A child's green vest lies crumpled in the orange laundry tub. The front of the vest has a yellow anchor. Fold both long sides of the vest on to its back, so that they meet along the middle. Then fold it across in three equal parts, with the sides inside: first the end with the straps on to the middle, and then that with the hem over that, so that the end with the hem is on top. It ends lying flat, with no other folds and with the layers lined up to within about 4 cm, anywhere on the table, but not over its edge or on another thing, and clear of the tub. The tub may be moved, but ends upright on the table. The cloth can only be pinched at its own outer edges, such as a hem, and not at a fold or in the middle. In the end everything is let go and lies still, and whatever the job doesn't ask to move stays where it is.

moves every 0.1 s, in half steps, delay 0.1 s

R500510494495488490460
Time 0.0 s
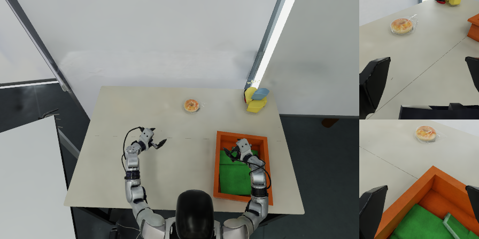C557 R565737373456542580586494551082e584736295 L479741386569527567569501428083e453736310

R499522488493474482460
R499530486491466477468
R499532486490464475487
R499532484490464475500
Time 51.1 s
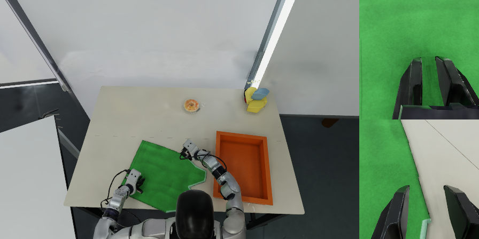C557 R506768378439563549562500578036e557732315 L456776341544562565586493449015e432726268

L501472520512502501500
L501472520512502501500
L501472520512502501500
L501476516510502501500
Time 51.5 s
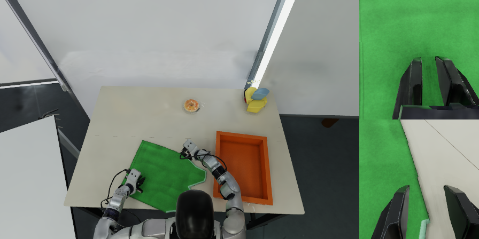C557 R506768379439563549562500578036e556732315 L456775342544561566586495449015e432726268

L501484510508502502500
L500492506
hold
hold
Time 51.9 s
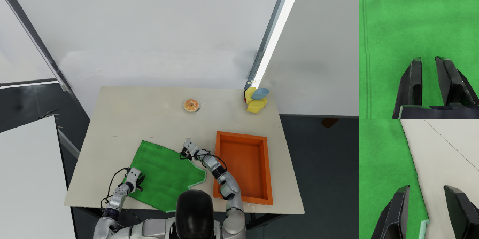C557 R506768379439562549562500578036e556732315 L456772343544558569585497448015e432726269

hold
R500516498504494492500 L506524494
R498528496507488484500 L510542491
R498534498511486479500 L511550489
R500524500507490486500 L507538490
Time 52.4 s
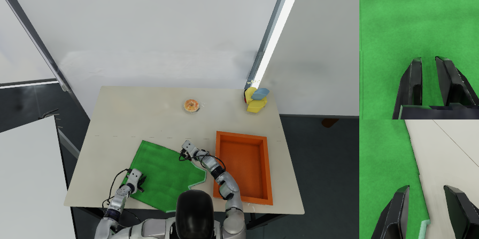C557 R505771378440564547558495581036e555732315 L458776343544557569585497448015e432728268

R502526500507492486500 L504528494
R502526498507492486500 L502522496
R502526498507492488500 L500522498
R502524498505494490500 L500520496
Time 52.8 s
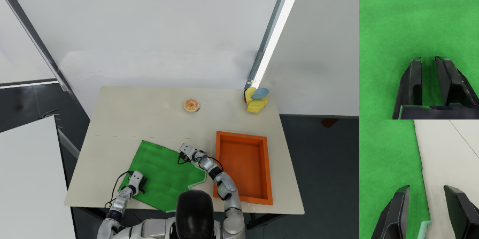C557 R504775378442567546553487584036e553732315 L458780342544557569585498448015e433731268

R502516498502498492500 L500518494
R504518498 L500518492494498500500
R504520500 L500518492494498500500
R504520502 L499520490492498500500
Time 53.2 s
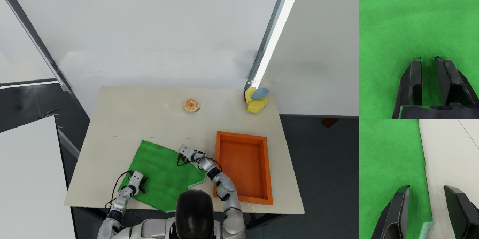C557 R504778377444569546550484585036e551733315 L458780343545556570585499447015e434732268

R506520500500500498500 L499520490492498500500
R506516500500500498464 L499520490492498500500
R508516498500500496464 L497520488492498500500
R512514497498502496479 L497520488492498500500
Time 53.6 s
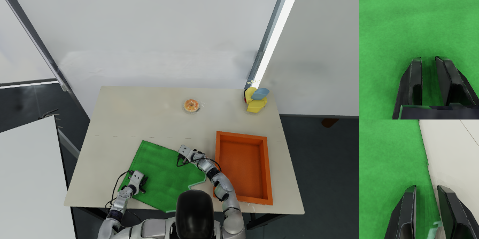C557 R503779378443567547550483585017e550733315 L459780343545556570585499447015e434732269

R508512496498500496489 L497520488492498500500
R508512496498500498489 L497520488492498500500
R508512496498500498489 L497520488492498500500
R506512496 L499518488494498500500
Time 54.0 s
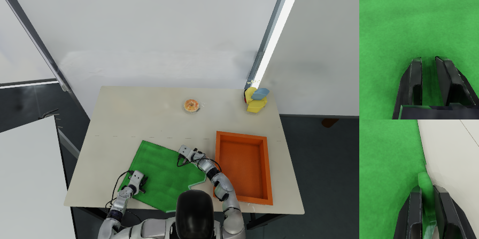C557 R504779378443567547550482585012e550733315 L459780344545555570585499447015e434733269

R506512496 L497518488494498500500
R506510498 L497518488492498500500
R506510498 L497518488492500500500
R506510498 L497518486492500500500
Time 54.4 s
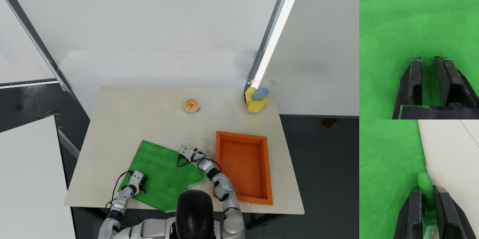C557 R504779378443567547549482585012e550733315 L459780344545555571585499447015e434733269

R504508496 L497518486492498500500
R502506496 L497518488492498500500
R504506496 L497518486492498500500
R504506498 L497518488492498500500
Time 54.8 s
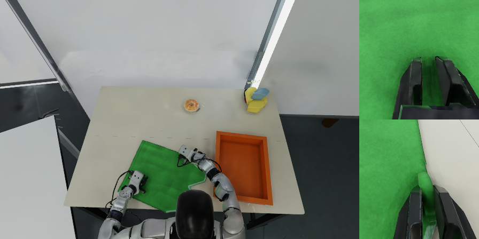C557 R504779378443567547549482585012e550733315 L459780344545555571585499447015e434733269

R502506498 L499516488492498500500
R504506500 L497518488492498500500
R502504498 L497518488492500500500
R502504498 L497518488492500500500
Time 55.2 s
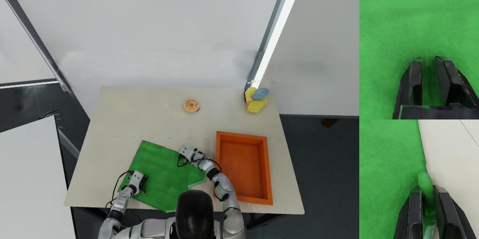C557 R504779378443567547549482585012e550733315 L459780344545555571585499447015e434733269

R500504498 L499516488492500500500
R504506498 L499516486492498500500
R502506498 L497518486492498500500
R500504498 L497516488492498500500
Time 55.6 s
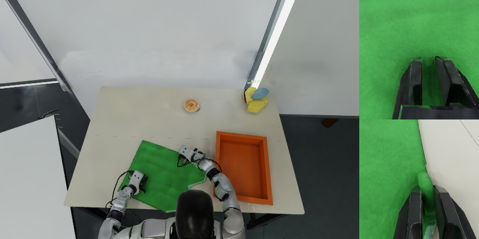C557 R504779378443567547549482585012e550733315 L459780344545555571585499447015e434733269

R504506498 L499516488494500500500
R500504498 L497516488492500500500
R500504498 L497516488492500500500
R504506498 L497518486492498500500
R500504498 L497516486492498500500
R497474490498500498490 L497516488492498500500
R497446484498500496490 L499516488492500500500
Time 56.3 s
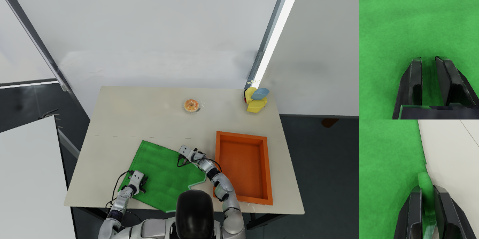C557 R504779378443568547549482585012e551733315 L459780344545555571585499447015e434733269

R487442481 L497516488492500500500
R469420480502494504490 L497518486492500500500
R463400484506492506490 L497518486492498500500
R465388482506492506490 L497516488492498500500
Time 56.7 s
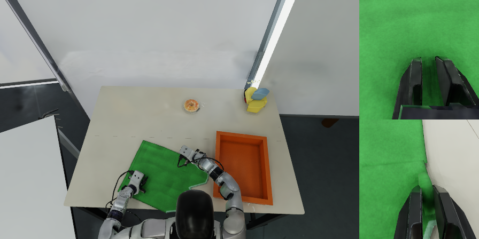C557 R506774374449574544549483585012e556731315 L459780344545555571585499447015e434733269

R462392472506492506490 L497516488492498500500
R462396464508492504490 L497516488492500500500
R462398460508492504490 L497518486492500500500
R459416448512492499490 L497518486492498500500
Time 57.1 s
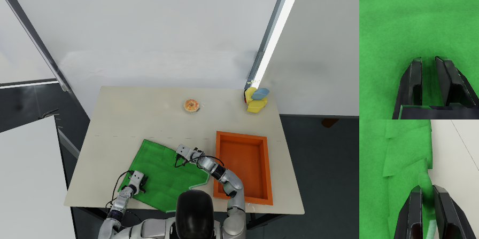C557 R503761368450575543546481587012e558726317 L459780344545555571585499447015e434733269

R458432438514492497490 L497516488492498500500
R456444434514490495490 L497516488492498500500
R460476440514492495490 L497516486492500500500
R467506446516494495490 L497516486492500500500
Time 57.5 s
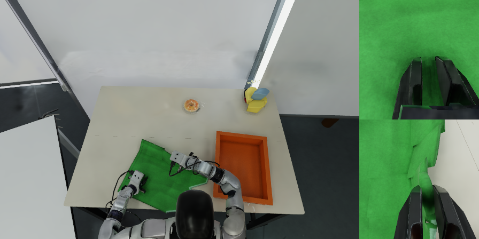C557 R498754357453577544541475588012e555726317 L459780344545555571585499447015e434733269

R469520454518494495490 L497516488492500500500
R472526464516494497490 L497516488492498500500
R472534470512496499490 L497518486492498500500
R474542471510496501490e499524486 L497518486492498500500
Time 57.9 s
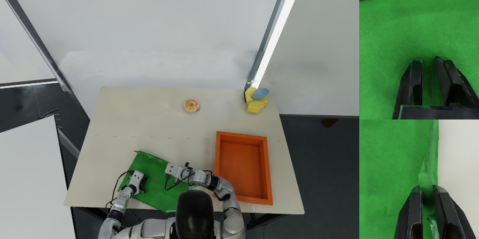C557 R494763347458578545536469588012e551734314 L459780344545555571585499447015e434733269

R473546476508498504490e505518488 L492492492492500500500
R466552468502496508490 L486466495492500500500
R476550473498498506490 L486460497494498498500
R481524483498496506490 L485440515502496498521
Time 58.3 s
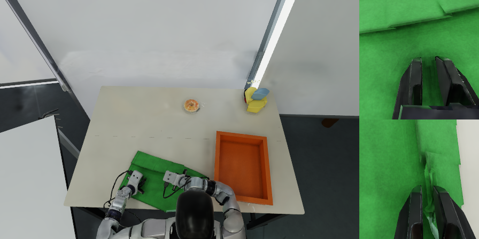C557 R493773344460577550536462586011e551739311 L456780342543560567585498448015e433730269

R485508489496496506490 L484418533508496496521
R487502491494498506491 L482422531506496498511
R489500491494498506527 L476430539506492496500
R491498490494498506527 L467434548506490496500
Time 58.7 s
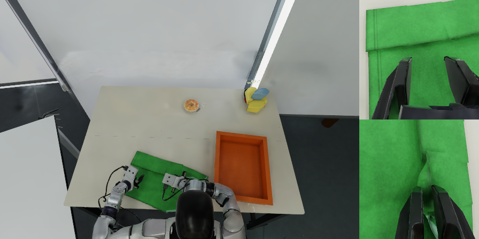C557 R492776342459577550535463586014e551740311 L452770345541560569587498451035e431724270

R488488499500500508519e502488508 L465440550506488496500
R484476503503500510500e503484512 L461444548504486498500
R480474499501498510500 L459442551504486498500
R488478503500500508500 L461448546504486498500
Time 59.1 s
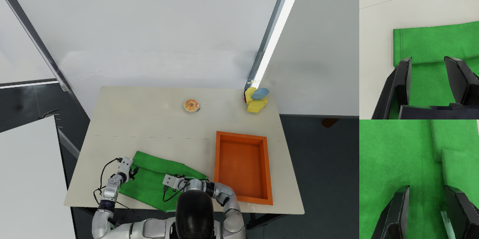C557 R492777341459578547534465587036e551739311 L446761353536559572590498457035e431721275

R477470483502500508500 L459450545504486498500
R466460460502500508500 L457448547502486498500
R463460452502500508500 L459450545502486498500
R465466448495498512500e473508492 L460462534500486500500
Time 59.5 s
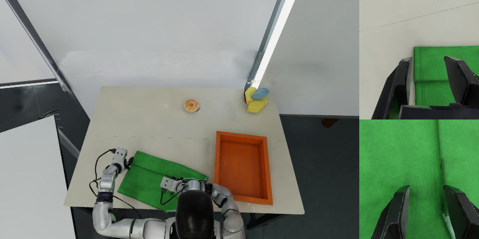C557 R488774336458578546534466588036e548741310 L440751362531557576593497464035e432718282

R465470444489496519500e488502497 L462468528500488502500
R456474432483492523500 L464466530500490502500
R454478429482490527500 L475476521502494502500
R456480434479490525500 L484492507
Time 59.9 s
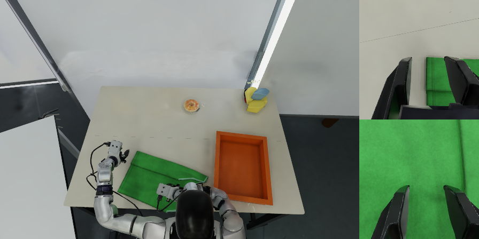C557 R483771325450577539533475591036e545743308 L435746368526557578595497470035e433717288

R463482444483492525500e502502498 L494494502
R470484460487494519500e504496504 L500486506
R474484465489494517500 L500482508
R474484469489496517500 L502482508506500500500
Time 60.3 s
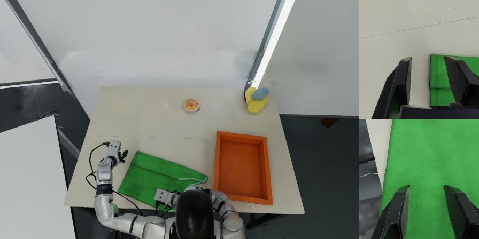C557 R478771317441575530531487594036e545745306 L433747368525559577596497471035e433717289

R476484471491496515500 L500484506
R481484475493496514500 L500488504
R481484481495498512500 L500492502
R483484483495498512500 L500494502
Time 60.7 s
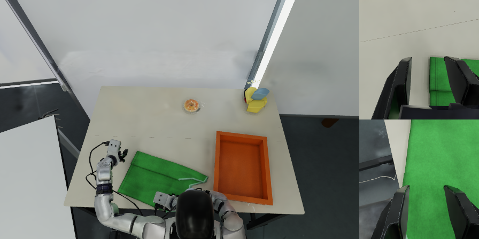C557 R475770312437574524529493596036e545746305 L434746368525558578596497471035e433717289

R483486485495500510500
R485486485495500512500
R485486489497500510500
R488486495498500508500
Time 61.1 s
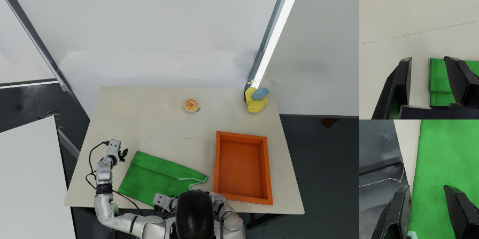C557 R474770309434572521528498596036e545747304 L434745369525557578596497471035e433717289

R492486498500500506500
R492488500500500506500
R492488500500500506500
R492488500500502506500
